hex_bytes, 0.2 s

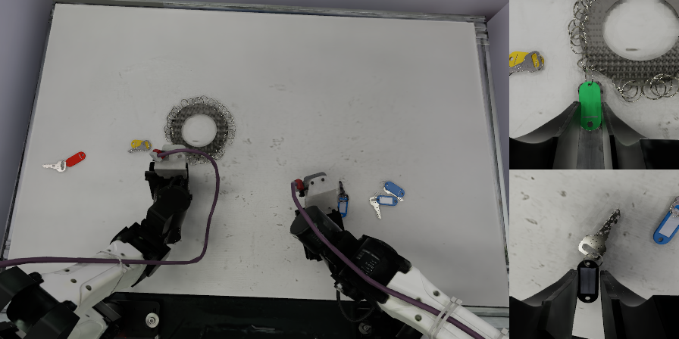R 132 714 25, -10 90 41, 96 -2 28, 21. L -179 736 173, -8 43 90, 99 13 2, 21. Camera 767, 1 97 22, 100 -1 0

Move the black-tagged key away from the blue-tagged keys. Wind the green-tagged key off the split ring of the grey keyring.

80A7118228157FF7D3FFF7EA81E7DA79E7F8825FFF
